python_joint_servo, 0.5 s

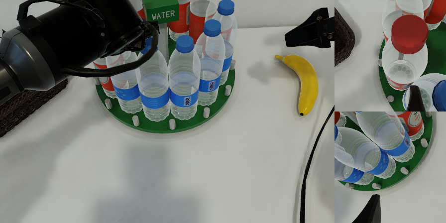R joints -13 84 -69 43 67 -46, 349 -225 251, 43 52 -73, 43 -83 -34, 100. L joints -47 94 -82 39 65 -66, 363 114 242, 63 15 -76, 21 -98 -2, 46. Camera -8 10 587, 54 3 -84, -1 -100 -4
right.servo_j([-0.220, 1.461, -1.208, 0.743, 1.171, -0.799])
right.gripper.move(0.100)
left.servo_j([-0.812, 1.649, -1.433, 0.685, 1.129, -1.157])
left.gripper.move(0.046)

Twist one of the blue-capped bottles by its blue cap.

left.servo_j([-0.723, 1.530, -1.319, 0.544, 0.887, -0.808])
left.gripper.move(0.047)
